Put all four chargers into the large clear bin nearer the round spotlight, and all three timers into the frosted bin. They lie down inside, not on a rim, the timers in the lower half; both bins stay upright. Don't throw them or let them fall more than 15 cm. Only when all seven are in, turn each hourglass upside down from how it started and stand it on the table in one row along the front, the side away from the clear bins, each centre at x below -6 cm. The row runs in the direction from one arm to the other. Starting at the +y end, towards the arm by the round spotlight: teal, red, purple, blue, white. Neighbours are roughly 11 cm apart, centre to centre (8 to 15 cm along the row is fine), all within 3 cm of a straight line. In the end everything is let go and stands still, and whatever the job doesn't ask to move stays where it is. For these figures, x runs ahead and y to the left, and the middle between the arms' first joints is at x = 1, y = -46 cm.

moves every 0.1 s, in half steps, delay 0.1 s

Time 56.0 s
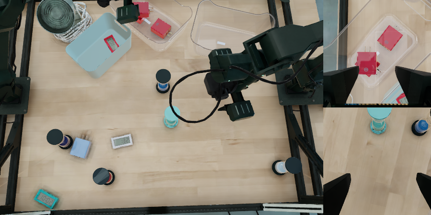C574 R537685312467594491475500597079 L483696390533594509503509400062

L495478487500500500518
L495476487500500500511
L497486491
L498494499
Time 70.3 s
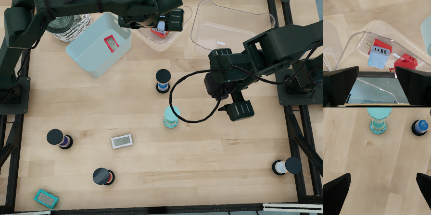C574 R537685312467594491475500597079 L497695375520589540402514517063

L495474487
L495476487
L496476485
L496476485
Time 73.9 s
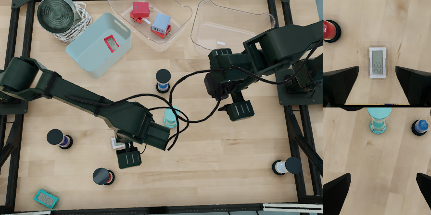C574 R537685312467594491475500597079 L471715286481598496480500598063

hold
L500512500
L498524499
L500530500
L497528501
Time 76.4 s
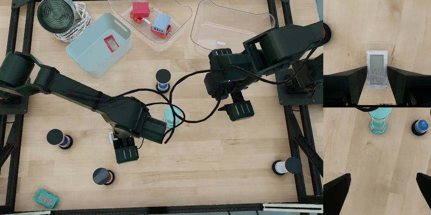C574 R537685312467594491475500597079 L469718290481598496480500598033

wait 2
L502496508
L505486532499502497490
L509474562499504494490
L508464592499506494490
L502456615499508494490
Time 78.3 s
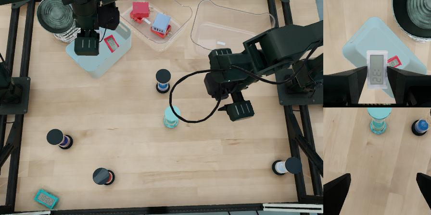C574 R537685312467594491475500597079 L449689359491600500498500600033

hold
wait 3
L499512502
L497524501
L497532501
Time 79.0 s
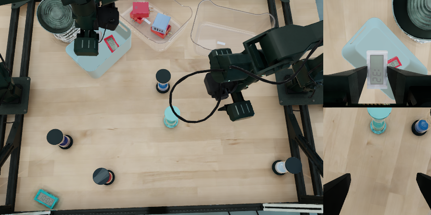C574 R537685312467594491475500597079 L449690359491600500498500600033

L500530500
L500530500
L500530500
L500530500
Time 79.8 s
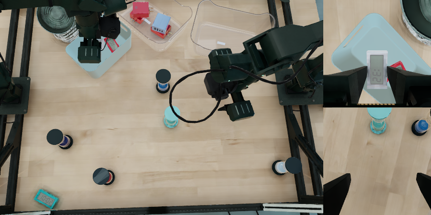C574 R537685312467594491475500597079 L448702359491600500498500600033

L499532502
L500532500
L499530502
L497530501
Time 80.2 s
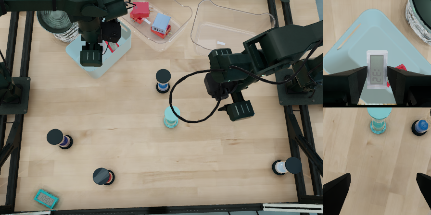C574 R537685312467594491475500597079 L448708359491600500498500600033

L500524500
L500526500
L499528502
L497526501
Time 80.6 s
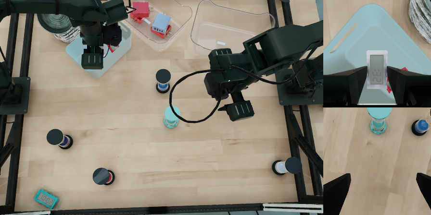C574 R537685312467594491475500597079 L448712359491600500498500600033

L499518502
L498512499
L500504500500502500514
L500500500500502500514
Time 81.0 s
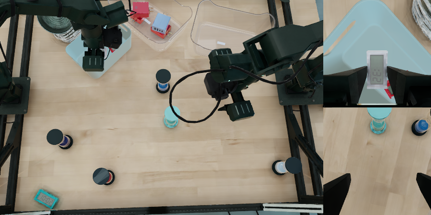C574 R537685312467594491475500597079 L448716359491600500498500600033

L500500500500500500512
hold
hold
hold
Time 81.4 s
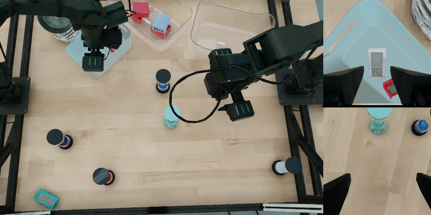C574 R537685312467594491475500597079 L448716359491600500498500600046

hold
L499490494
L498480489
L495474487
L494474484
L494474484
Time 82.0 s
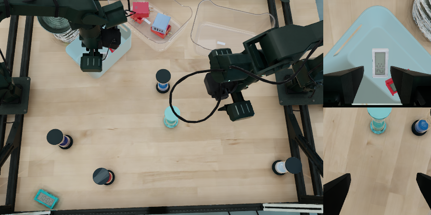C574 R537685312467594491475500597079 L447712357491600500499500600046

L497474483
L496474485
L495476487
L495478487
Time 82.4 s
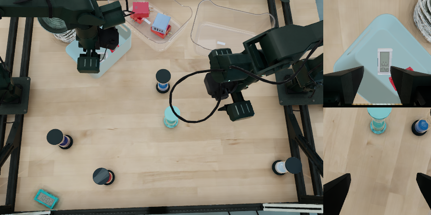C574 R537685312467594491475500597079 L446707354491600500499499600046

L496476485
L496472485
L496474485
L496474485
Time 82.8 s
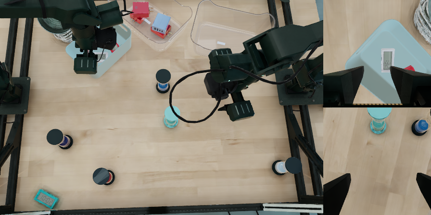C574 R537685312467594491475500597079 L446703351491600501499499600046

L496474485
L494474484
L495476487
L495478487500500500535
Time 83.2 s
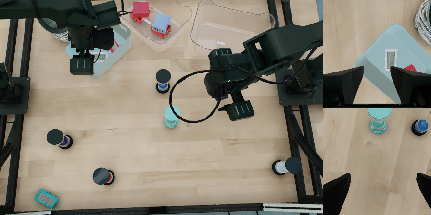C574 R537685312467594491475500597079 L445698349491600501499499600046

L497476486500500500535
L496476485500500500522
L498484492
L499494497
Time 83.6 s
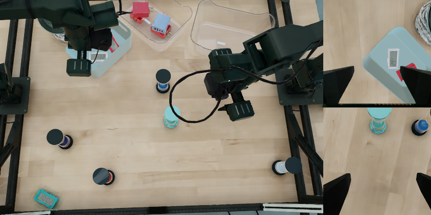C574 R537685312467594491475500597079 L444693346491600501499499600079

hold
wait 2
L502502494498504499500
L511506476497514498500
L522512452494526494500
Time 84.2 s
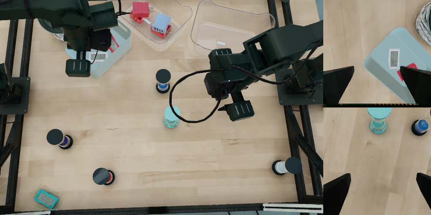C574 R537685312467594491475500597079 L444693344491600501501499600079

L533518426492542490500
L536526404489554491500
L534528381486566488500
L525530363485574487500
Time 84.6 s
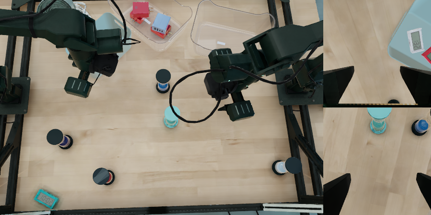C574 R537685312467594491475500597079 L451697328497600496531504595079

L511530344484582484500
L492530333481586485500
L472530330480588487500
L452528331480588487500
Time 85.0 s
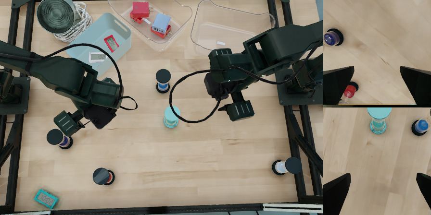C574 R537685312467594491475500597079 L452703297501599484578509562079

L431526338479586488500
L415524351479584488500
L407522370478578490500
L403518389480572491500
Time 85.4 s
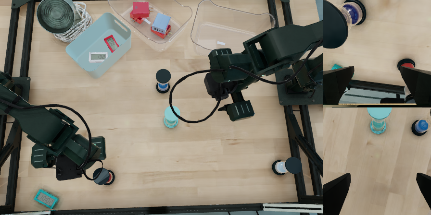C574 R537685312467594491475500597079 L438708265496595470600507506079

L405514412483562493500
L418510433486552496500
L437506453489538498500
L462504474494522498500
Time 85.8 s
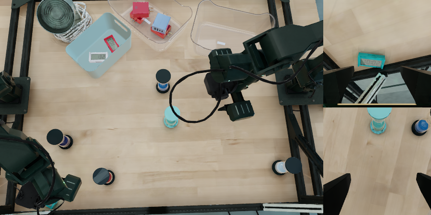C574 R537685312467594491475500597079 L422711249486592464595501468079

L484504492497508498500
hold
hold
hold
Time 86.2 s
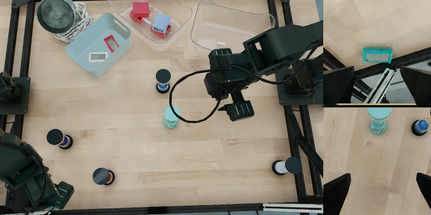C574 R537685312467594491475500597079 L417712245484591462591499459079

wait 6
L499512497
L500520493
L499530494
L496532495
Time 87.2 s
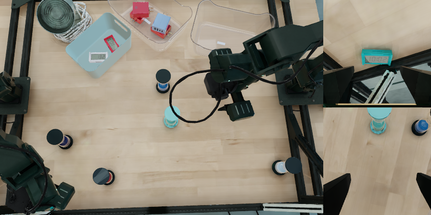C574 R537685312467594491475500597079 L417714245484591462591499459079

L496532495
L499530494
L497530493
L498522496
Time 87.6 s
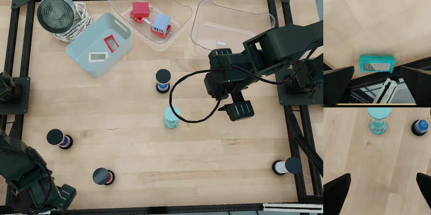C574 R537685312467594491475500597079 L416719244484591462591499459079

L497518498
L499516497
L499512497501500503460
L500504500499500502460
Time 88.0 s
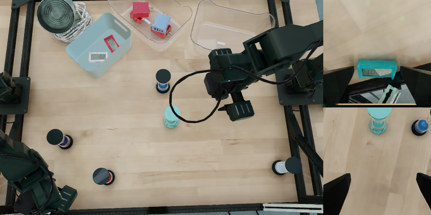C574 R537685312467594491475500597079 L416724243484591462591499459073

L500502500500500500460
L500500500500500500460
L500500500502500501460
L500500500500500500460
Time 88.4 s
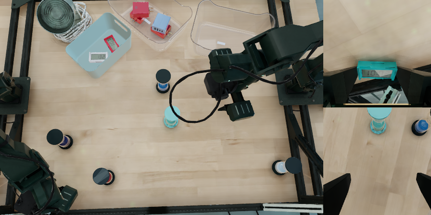C574 R537685312467594491475500597079 L416724243483591462591499459063

L502492508
L503482514
L504474515
L504474515
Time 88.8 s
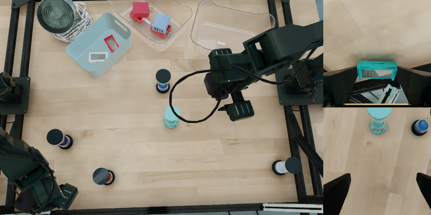C574 R537685312467594491475500597079 L416722244484591462591500460063

L504474515
L505472513
L504472512
L504476512
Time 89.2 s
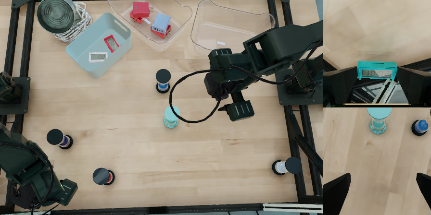C574 R537685312467594491475500597079 L417717247484591462591500459063

L503476514
L504474515
L504474515
L504474512
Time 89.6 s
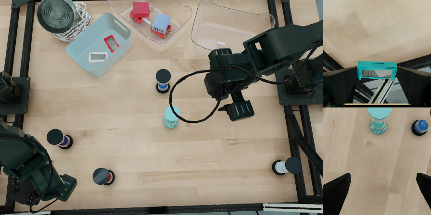C574 R537685312467594491475500597079 L418712250483591462591500460063

L503484507
L500494500
hold
hold
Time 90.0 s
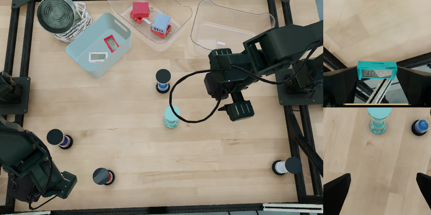C574 R537685312467594491475500597079 L419709252483591462591500459063

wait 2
L506498502
L520496509502492501490
L541494518503484499490
L556494531504474501490
L576492544504466498490
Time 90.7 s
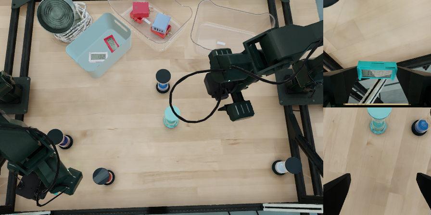C574 R537685312467594491475500597079 L423708253485591462593500464063

L588490559506460499490
L597486575506454499490
L601482590504450501490
L601484609506446502490
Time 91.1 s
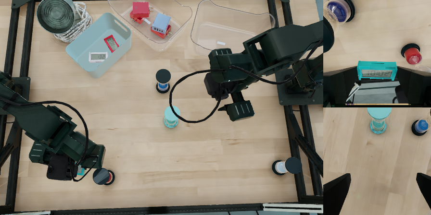C574 R537685312467594491475500597079 L440706265496593462599500490063

L597482625508442503490
L587482640508438503490
L575480654508436503490
L561480664508436503490
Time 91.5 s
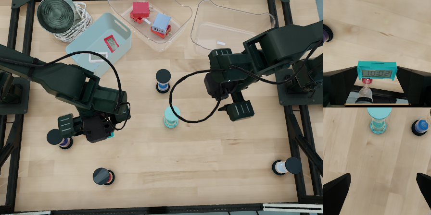C574 R537685312467594491475500597079 L461702293511594469594501535063

L544480672506436502490
L525480671505438503490
L507482666505440503490
L493482657507444504490
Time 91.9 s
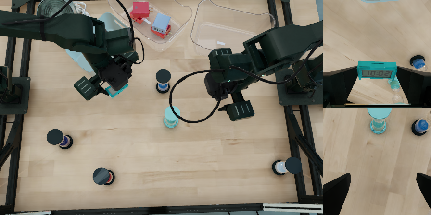C574 R537685312467594491475500597079 L468698327520596480570500571063

L478484647504446505490
L470484634504450505490
L464486618502456504490
L463488598502464504490
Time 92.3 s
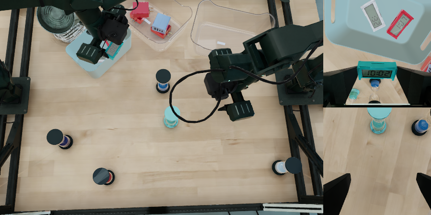C574 R537685312467594492475500597079 L464695356523597491540500592063

L466490576501470503490
L472494553501478503490
L483494532502486501490
L495498511
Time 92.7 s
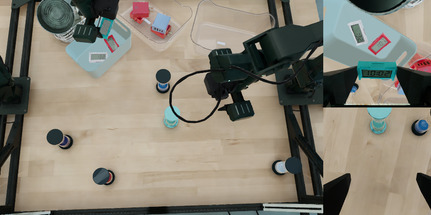C574 R537685312467594492475500597079 L457693370522597496522499598063

hold
hold
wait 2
R491500506499502502500 L500512500
R481504514501504503500 L500524500
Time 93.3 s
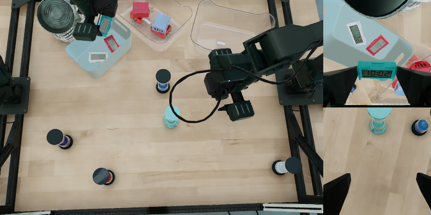C574 R537685312467594492475500597079 L457693371522597496521499598063

R474506517501506503500 L503530499
R473506515501506503500 L504528501
R474508517499506504500 L504528501
R476508515498506503500 L503530499
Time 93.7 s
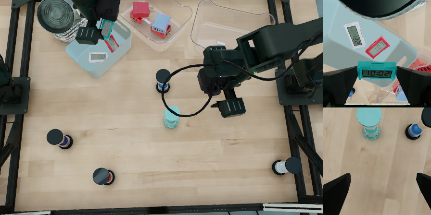C574 R533686315465593493479500598079 L457699371522598496521499598063

R477506516499506502500 L503528499
R478506514499504502500 L504528498
R477504513499504504500 L503526499
R473506515499506504500 L503528499
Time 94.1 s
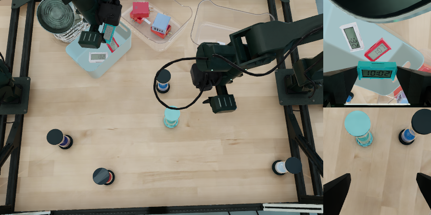C574 R528688318463593494482500598079 L458704371522598496521499598063

R473506515501506503500 L503528499
R474504517501506503500 L503528499
R476504515501506503500 L503526499
R481504511 L503518499
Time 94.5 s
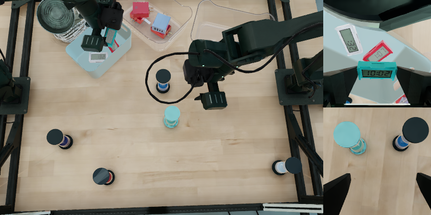C574 R523689321461592495486499599079 L459709371522598496521499598063

R484502509499504502500 L503510499
R483504510498504503500 L500506500500500500515
R478504514499506504500 L500502500500502500515
R476506515501506503500 L500500500500500500513
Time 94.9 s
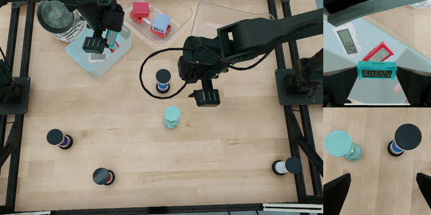C574 R519690323459591496489499599079 L459711371522598496521499598069

R476506515501506503500
R474504517498506503500 L497490501
R474504517498506503500 L496476499
R474504517499506504500 L497470501
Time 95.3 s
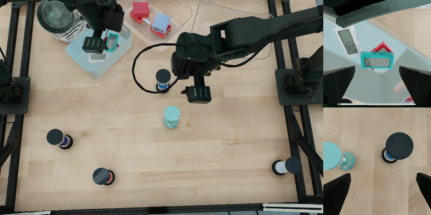C574 R515691326457590498493499600079 L459711370522598496521499598076

R476506515501506503500 L498470499
R477506513501506503500 L497474501
R481504511 L497476501
R483502510499504502500 L497480501
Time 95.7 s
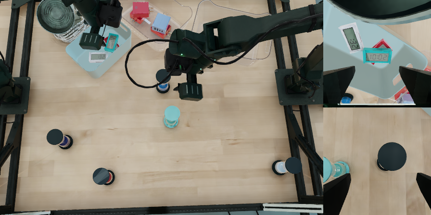C574 R510692329455589499497499600079 L458705371522598496520499598076

R484504509 L497480501
R484504509499504502500 L499482502
R487502508 L500484500
R490502508499504502500 L500486500
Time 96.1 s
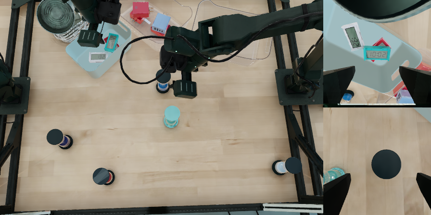C574 R507693331455589500499500600079 L458701371522598496520499598076

R491502506 L500488500
R495500504 L500488500
R496500502 L500488500
R496500502 L499488502
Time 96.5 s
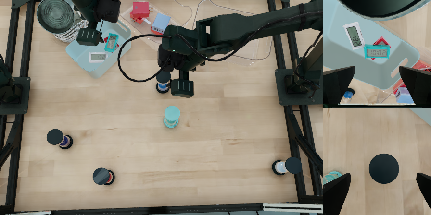C574 R505693332454589500501500600079 L457699371522598496520499598076

R496500502501500503500 L498490499
R497500501 L500490500
R499502502 L500494500
L500494500
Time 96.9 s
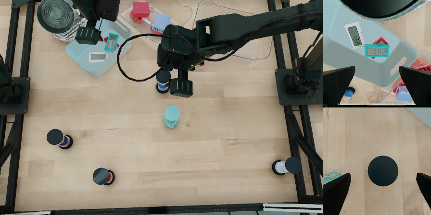C574 R505694332453588501501500600079 L457698371522598496520499598076

L500494500
L500492500
L498494499
L500494500
